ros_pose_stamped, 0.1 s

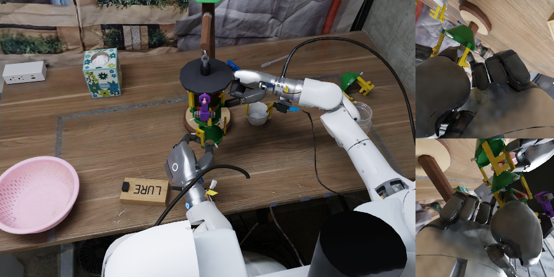R 514 17 247, -26 82 -50, -95 -30 1, 8, tips -70 -145 230, -69 -162 229, -35 -137 137, -14 -139 133, 0 -145 126. L 455 67 157, 69 -51 -51, 60 80 2, 6, tips -72 152 210, -74 168 212, -43 145 119, -22 148 118, -5 154 112. Camera -173 166 968, 61 -11 -78, -17 -99 0
right_pose: {position: {x: 0.5144, y: 0.0173, z: 0.2469}, orientation: {x: -0.698, y: 0.515, z: 0.402, w: 0.293}}
right_gripper: {position: 0.0080}
right_thumb: {thumb_x: -0.0696, thumb_y: -0.1451, thumb_z: 0.2296}
right_index: {index_x: -0.0686, index_y: -0.1616, index_z: 0.2293}
right_middle: {middle_x: -0.0348, middle_y: -0.1369, middle_z: 0.1371}
right_ring: {ring_x: -0.0140, ring_y: -0.1390, ring_z: 0.1332}
right_little: {little_x: 0.0003, little_y: -0.1449, little_z: 0.1259}
left_pose: {position: {x: 0.4545, y: 0.0670, z: 0.1569}, orientation: {x: 0.283, y: 0.820, z: -0.149, w: 0.474}}
left_gripper: {position: 0.0061}
left_thumb: {thumb_x: -0.0725, thumb_y: 0.1515, thumb_z: 0.2102}
left_index: {index_x: -0.0739, index_y: 0.1677, index_z: 0.2119}
left_middle: {middle_x: -0.0428, middle_y: 0.1448, middle_z: 0.1191}
left_ring: {ring_x: -0.0222, ring_y: 0.1482, ring_z: 0.1175}
left_little: {little_x: -0.0053, little_y: 0.1541, little_z: 0.1121}

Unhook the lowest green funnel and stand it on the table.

right_pose: {position: {x: 0.5141, y: 0.0173, z: 0.2469}, orientation: {x: -0.698, y: 0.515, z: 0.403, w: 0.292}}
right_gripper: {position: 0.0000}
right_thumb: {thumb_x: -0.0696, thumb_y: -0.1449, thumb_z: 0.2296}
left_pose: {position: {x: 0.4392, y: 0.0916, z: 0.1402}, orientation: {x: 0.280, y: 0.823, z: -0.144, w: 0.473}}
left_gripper: {position: 0.0000}
left_thumb: {thumb_x: -0.0725, thumb_y: 0.1514, thumb_z: 0.2103}
left_index: {index_x: -0.0737, index_y: 0.1671, index_z: 0.2116}
